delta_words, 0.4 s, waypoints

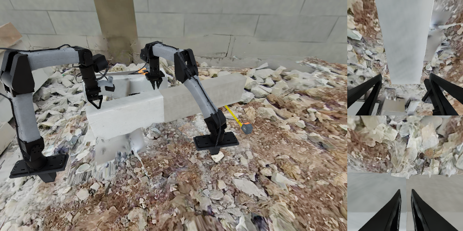R -111 590 959, -2 100 3, 90 1 44, 22. L -389 543 749, 0 100 -1, 41 -1 -91, 98. Camera 783, 0 65 76, 100 0 0

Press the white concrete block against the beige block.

R right 1 down 20 tipnear 2 cw 2 tipright 1 close 1 L tipaway 0 open 1
